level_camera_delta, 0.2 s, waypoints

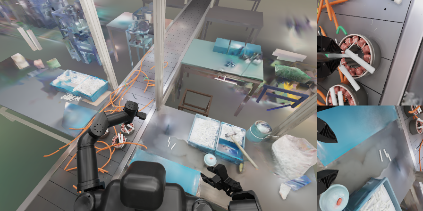R 290 994 259, -42 71 57, 81 0 59, 51. L -269 1047 649, -34 94 4, -10 0 -99, 7. Camera 1149, 0 78 62, 100 0 0

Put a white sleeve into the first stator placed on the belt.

R500500500500500500501 L498533501500500500493
